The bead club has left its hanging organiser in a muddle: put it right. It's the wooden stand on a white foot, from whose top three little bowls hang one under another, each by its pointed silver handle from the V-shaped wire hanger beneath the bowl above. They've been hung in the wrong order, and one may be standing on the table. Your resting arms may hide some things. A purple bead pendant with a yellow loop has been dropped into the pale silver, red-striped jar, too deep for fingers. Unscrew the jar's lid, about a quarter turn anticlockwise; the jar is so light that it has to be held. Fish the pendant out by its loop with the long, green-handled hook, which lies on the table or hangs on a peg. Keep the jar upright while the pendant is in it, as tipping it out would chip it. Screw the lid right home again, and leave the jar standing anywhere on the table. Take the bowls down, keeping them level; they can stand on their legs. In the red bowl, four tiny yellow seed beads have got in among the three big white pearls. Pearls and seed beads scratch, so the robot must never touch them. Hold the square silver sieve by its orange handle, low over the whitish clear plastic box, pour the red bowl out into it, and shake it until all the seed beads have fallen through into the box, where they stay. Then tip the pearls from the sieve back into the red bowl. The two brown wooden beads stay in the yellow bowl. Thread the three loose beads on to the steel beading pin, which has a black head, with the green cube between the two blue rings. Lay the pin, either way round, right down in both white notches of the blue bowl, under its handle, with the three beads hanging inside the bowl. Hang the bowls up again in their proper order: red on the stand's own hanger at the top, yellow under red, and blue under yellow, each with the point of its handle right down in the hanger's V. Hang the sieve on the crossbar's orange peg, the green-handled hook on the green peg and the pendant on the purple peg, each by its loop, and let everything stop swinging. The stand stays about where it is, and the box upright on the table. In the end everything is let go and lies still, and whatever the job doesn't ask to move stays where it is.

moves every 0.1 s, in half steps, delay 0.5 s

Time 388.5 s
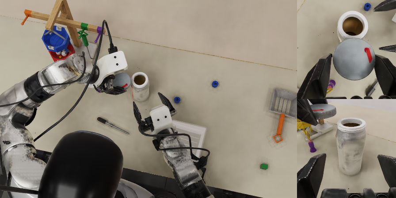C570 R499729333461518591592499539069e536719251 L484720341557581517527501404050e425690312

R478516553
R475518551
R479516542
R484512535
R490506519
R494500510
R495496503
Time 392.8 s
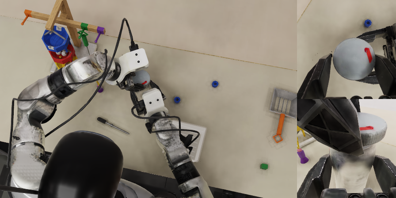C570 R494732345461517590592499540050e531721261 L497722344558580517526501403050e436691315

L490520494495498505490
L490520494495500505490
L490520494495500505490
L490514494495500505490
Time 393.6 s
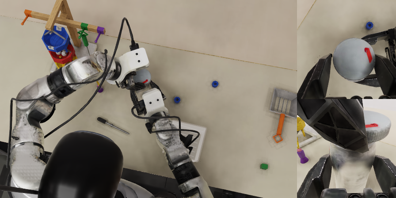C570 R494732345461517590592499540050e531721261 L497722345559579518526503404050e436690315

L496496501
hold
hold
hold
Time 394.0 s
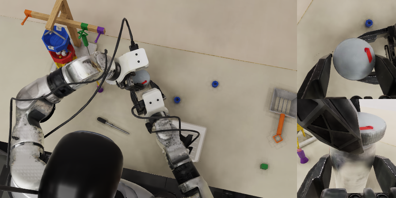C570 R494732345461517591592499540050e531721261 L497722344557581517526501404050e436690315

hold
L499500502
L499502502
L499506502
L500510500
L500512500
L498516500
L500516500
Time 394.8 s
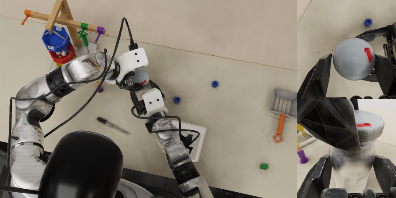C570 R494732345461517591592499540050e531721261 L496722344556581517527501404050e436689315

L500516498
L500512498
L500510498
L500508500
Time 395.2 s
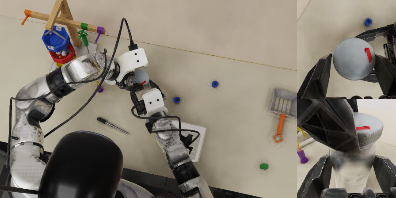C570 R494732345461517591592499540050e531721261 L496723344557581516527500404050e435690315

L500508498
L500508498
L500506498
L500504500
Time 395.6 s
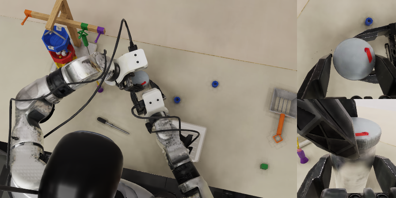C570 R494732345461517591592499540050e531721261 L496724344557580516527500404050e435690315

L500504498
hold
hold
hold
R498500500500486500490 L500502498500514500490
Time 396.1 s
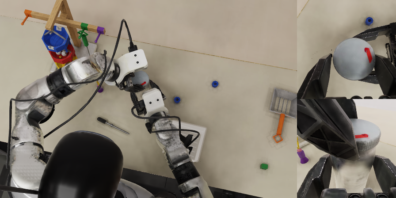C570 R494732345461517591592499540050e531721261 L496724344557581516527500404050e435691315

R498500499500470500490 L501502498500530500490
R498500499500458500490 L501504498500542500490
R498500499500456500490 L503504497500544500490
R497500497500456500490 L501504496500544502490
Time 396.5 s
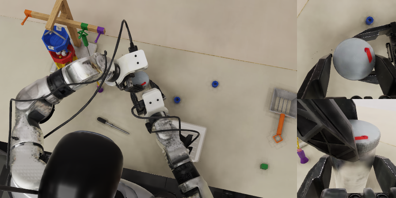C570 R494732345461517591592499540050e531720262 L496725344557581517527501404050e435690315

R497500497498456500490 L501504496500544502490
R497502495498454500490 L501504496498546500490
R497502495498454500490 L501504496498546500490
R497502495500454500490 L501504496500546500490
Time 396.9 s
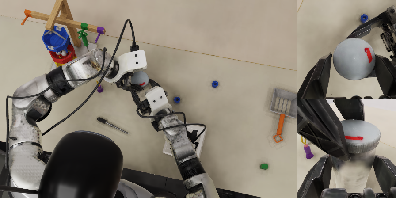C570 R494732345444518581582497557050e533718264 L496725344559580505508501400050e435688315

R496502493500454500490 L501502494500544502490
R496502493500454500490 L499504496500544502490
R498504490500452500490 L499504496500546502490
R498504490500468500490 L499504496500532500490
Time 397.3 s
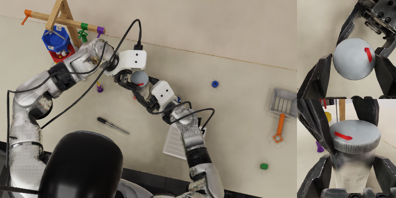C570 R493732345423519561562497579050e533714272 L496725344558581488479501402050e439686316

R500504490500484500490 L499502494500518500490
R500500500500500500490 L500500500500500500490
L500500500500500500490
hold
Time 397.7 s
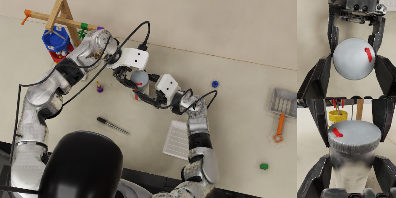C570 R493732345411519542542498591050e530711279 L496725343554581476459500409050e444686316

hold
hold
L500500500500500500521
L500500500500500500521
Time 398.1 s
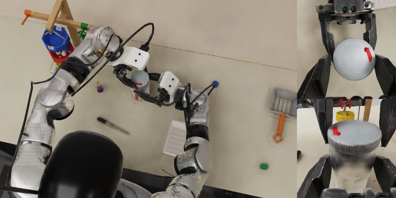C570 R493732345409518538539498592050e527709284 L496725343553581473454501411050e449686315

L500500500500500500518
hold
hold
hold
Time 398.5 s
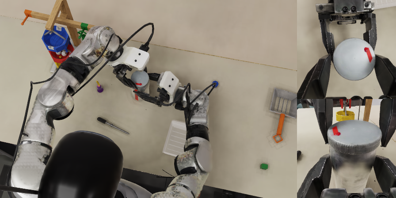C570 R493733345409518538539498592050e527709284 L496725343553581473453501412052e449686315

hold
R502500500500500500520
R502500500500500500520
R502500500502500500518
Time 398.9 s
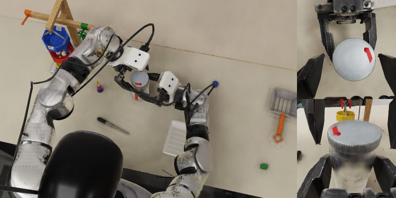C570 R493733345409518538538498592050e527709284 L496725343552581473453501412070e449686315

R502494501
R500494502
R500496502
R500496502
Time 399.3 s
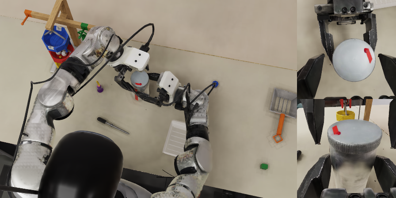C570 R493733344409519538538499592066e527709284 L496725343553581473453501412070e449686315

R534490486500510500500 L477464506500482498500
R566482468498520499500 L455430511499466496500
R577474469494528493500 L451436483498464484495
R556466485492526492500 L475464446497474472495
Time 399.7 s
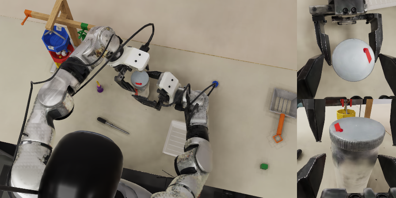C570 R493733344409519538538498592069e529709282 L496725343553581473453501412070e447685316

R552470496487526489500 L479478431498478464491
R561478496484528485500 L483472430501478461493
R593486494477546475490 L448492445503464454478
R622490494473564463490 L412516457504450450481
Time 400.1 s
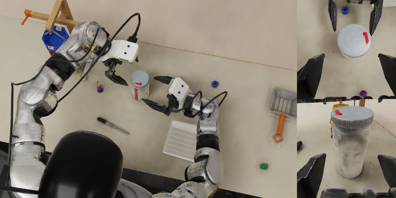C570 R504733340415523547548498588069e536709275 L488717346558580483469502405068e435683315

R639496488473576455470 L402540486509436444489
R637500482477580454475 L417540514517430442500
R639508469481582453476 L435558548524420445500
R641510460482582451488 L437578573523410451500
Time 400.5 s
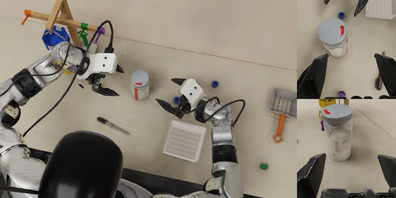C570 R516730338428538559563498578066e545704266 L479719335574567494489503401051e414686305

R641512446482580449493 L460554555518440471500
R641512436481580447500e498508484 L471528525510472491500
R643512425478580443500e495520495 L485502506505494503500
R644510421476578442500 L493502497
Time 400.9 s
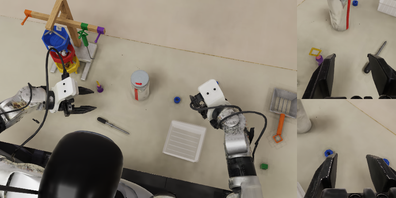C570 R540731335475563574589485543033e551696258 L461733334585544530534500406041e400692288

R645512410469576438500 L497502495
R644514406467574438500 L496502493
R599508431475550457500 L499500494
R558500457486526475500
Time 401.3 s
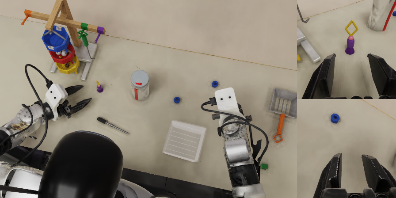C570 R562735325528570565592460503026e552695255 L456740341578530555558500418041e401701284

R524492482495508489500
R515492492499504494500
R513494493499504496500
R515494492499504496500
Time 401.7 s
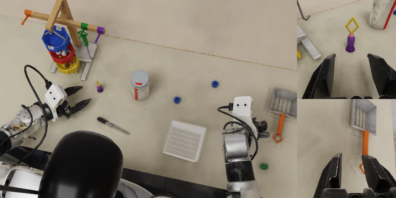C570 R583738312571563533570432480026e550699257 L456740341578530555558499418041e400701284

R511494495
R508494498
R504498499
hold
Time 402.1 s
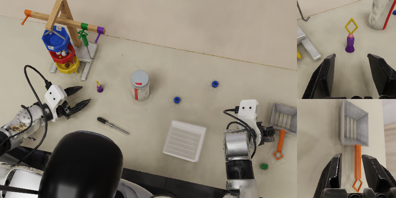C570 R584738311572562531568430480026e550700258 L456740341578530555558500418041e400701284

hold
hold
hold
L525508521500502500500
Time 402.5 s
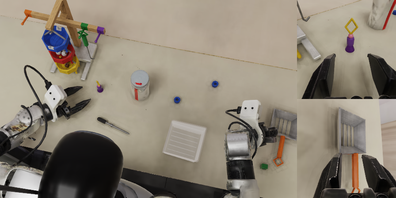C570 R586737310574561530567429479026e550700258 L456740340578530555558500418041e401702284

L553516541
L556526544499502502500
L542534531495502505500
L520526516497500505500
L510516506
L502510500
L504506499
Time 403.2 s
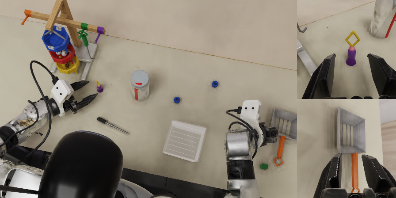C570 R586737310574561530567429479026e550700258 L464741347579528554557500418041e405706288

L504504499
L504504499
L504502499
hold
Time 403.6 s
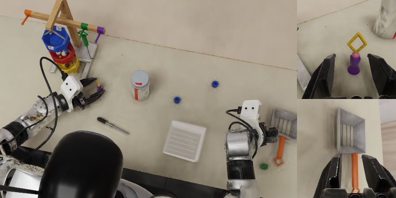C570 R586737310574561530567429479026e550700258 L465742348579529554557501418041e407708290

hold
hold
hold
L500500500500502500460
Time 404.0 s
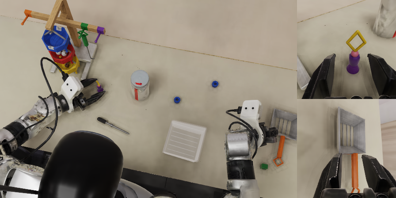C570 R586737310574561530567429479026e550700258 L466743348579530554557501418041e408708290

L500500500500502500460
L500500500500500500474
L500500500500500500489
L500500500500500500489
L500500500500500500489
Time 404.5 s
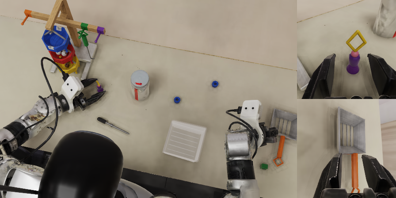C570 R586737310574561530567429479026e550700258 L466743348579530554557501418027e408708290

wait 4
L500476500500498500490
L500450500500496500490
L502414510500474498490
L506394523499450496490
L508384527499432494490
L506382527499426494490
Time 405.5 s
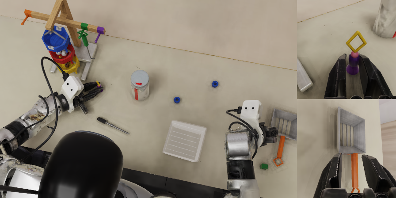C570 R586737310574561530567429479026e550700258 L466743348579530554556501417012e407707290

L503400522499438496490
L498424517498450499490
L495442514496458501490
L495442515498460500490
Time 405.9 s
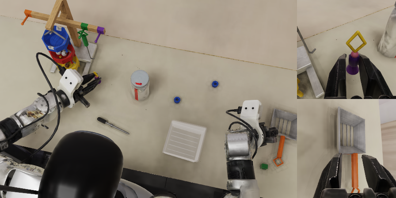C570 R586737310574561530567429479026e550700258 L466727352563530572575502434012e404701291

L496464509498474500490
L495486503498488500490
L492496502
L498494500
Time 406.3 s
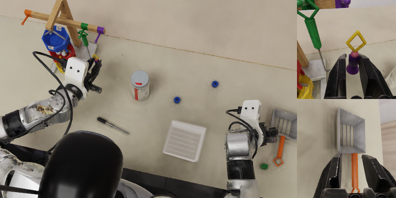C570 R586737310574561530567429479026e550700258 L467711356536529589593500462012e407699296

L499494502
L497492503
L499494502
L499496502
